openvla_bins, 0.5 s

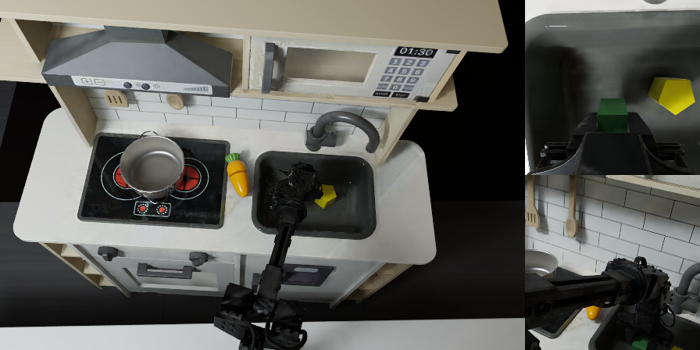R 63 46 921, -1 23 97, 100 8 -1, 25. Camera 843, 5 -43 -90

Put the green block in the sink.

128 136 144 126 126 126 0
